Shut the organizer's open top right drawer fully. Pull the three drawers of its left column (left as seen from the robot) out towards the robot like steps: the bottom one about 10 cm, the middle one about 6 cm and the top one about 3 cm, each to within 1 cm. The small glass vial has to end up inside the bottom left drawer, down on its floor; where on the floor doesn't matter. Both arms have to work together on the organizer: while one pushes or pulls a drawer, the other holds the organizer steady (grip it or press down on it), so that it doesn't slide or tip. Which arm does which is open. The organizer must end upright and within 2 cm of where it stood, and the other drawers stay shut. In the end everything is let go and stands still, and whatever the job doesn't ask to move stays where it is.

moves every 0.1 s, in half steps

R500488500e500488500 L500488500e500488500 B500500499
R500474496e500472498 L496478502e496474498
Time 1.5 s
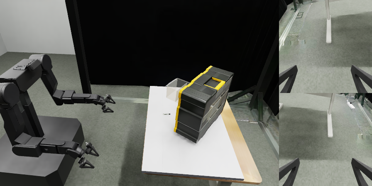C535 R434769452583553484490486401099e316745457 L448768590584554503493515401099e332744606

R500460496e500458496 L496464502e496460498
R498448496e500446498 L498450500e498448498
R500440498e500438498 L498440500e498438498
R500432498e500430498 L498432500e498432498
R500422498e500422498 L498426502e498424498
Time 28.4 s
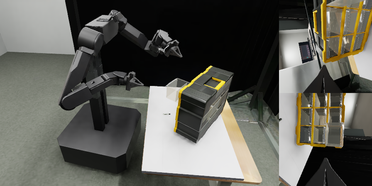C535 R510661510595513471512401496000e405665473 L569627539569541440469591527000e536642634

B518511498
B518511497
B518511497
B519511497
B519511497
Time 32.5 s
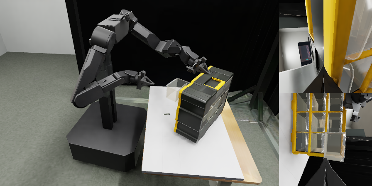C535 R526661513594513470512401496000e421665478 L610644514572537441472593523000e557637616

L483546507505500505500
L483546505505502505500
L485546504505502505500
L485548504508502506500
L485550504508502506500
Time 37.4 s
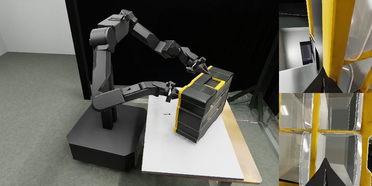C535 R568661480595514473513401496000e450661466 L609644514573534440474594522000e557638617

L485558506509502510500
R503498497 L485558506508502508500
R507496494 L485558506508502508500
R510496491 L485560506509502510500
R508496492 L485560506509502510500
R506498492 L485560506508502508500
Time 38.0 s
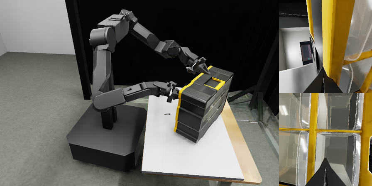C535 R569661479595514474513401496000e450661465 L609644514573534440474594522000e557638617

R500500500 L485560506508502508500
L485562506509502510500
L485562506511502509500
L485562506511502509500
R484506525500500500514 L485562506508502508500
R466512549500498500505 L485562506508502508500
R466520574501496496507 L486562508511502509500
R472530595500494494500 L486562508511502509500
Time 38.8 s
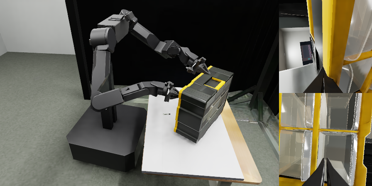C535 R566662483595510471511401500004e448662467 L609644514573534440474594521000e557639617

R487528580505494496505 L486562508511502509500
R498530582507492496515 L486562508511502509500
R507528577501494489515 L486560508511502509500
R509542585502494493509 L486560508511502509500
R514562579503496497518 L486558508511502509500
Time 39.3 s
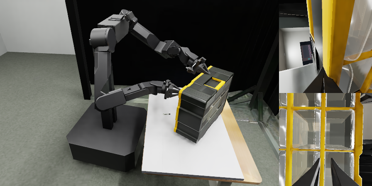C535 R567666498596501474501400501023e451669476 L609644514573534440474594521000e557639617

R516556574500496494518 L486558508511502509500
R522564579501496496511 L488558508509502510500
R512546559 L487558506508502508500
R517544555502498499517 L485558506509502510500
R525534560500498492516 L488558508509500510500
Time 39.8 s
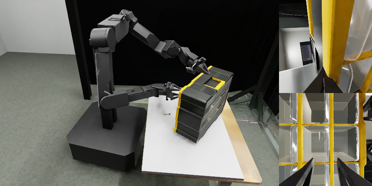C535 R572674509596494474494400503047e456675486 L609644514573534440474594522000e557639617

R536548579502496493510 L488558508508500508500
R542548578500494492517 L488558508509502510500
R548546568500496492516 L487558506509502510500
R549548563498498494509 L488558508508502508500
R551546565498498492514 L487558506508502508500
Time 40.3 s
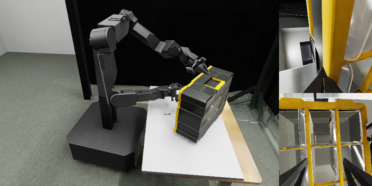C535 R582682522595483476483402504069e468679498 L609644514573534440474594522000e557639617

R552544562498496494513 L488558508509500510500
R547542549498498499508 L488560508511500509500
R541532536498498499507 L485560506508502508500
R537526527499496498506 L485560506508502508500
R534522524 L488560508509500510500
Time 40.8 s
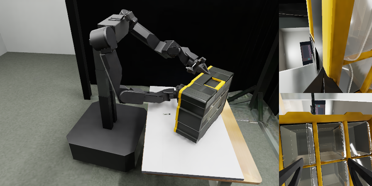C535 R592689527594478476478403506084e480678506 L609644514572534440474594522000e557639617

R523514523 L488560508511500509500
R515508519 L485560506509502510500
R512504515 L485560506508502508500
R516500512 L488560508508500508500
R516498512 L488560508511500509500
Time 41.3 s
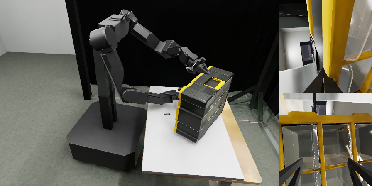C535 R596691526595478477479402507084e485677507 L609644514573534440474594521000e557639617

R514496515503498497500 L488562508511502509500
R514500513 L485562506509502510500
R514502513 L488560508511500509500
R508500514 L488560508511502509500
R505496517 L485560506509502510500
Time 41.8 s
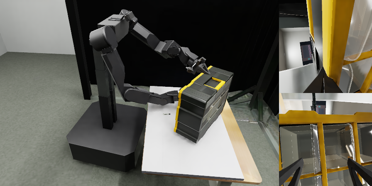C535 R599691525595477477478403507084e488676507 L609644514573534440474594521000e557639617

R501496520 L488558508508502508500
R501496520 L488558508511502509500
R501496520 L488558508511500509500
R501496520 L488558508510500508500
R500496515 L485558506509502510500
R500498506 L485558506509502510500
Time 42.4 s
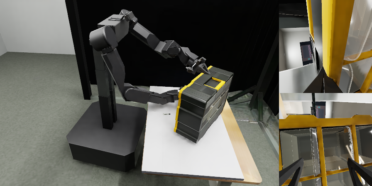C535 R599691527595477477478403506084e488676508 L609644514573534440474594522000e557638617

L487558506508502508500
L487558506508502508500
L487558506509500510500
L488560508509500510500
R504498499 L487560506509502510500
R510494497 L487560506509502510500
R513492494 L487562506508500508500
R514490492 L488562508508500508500
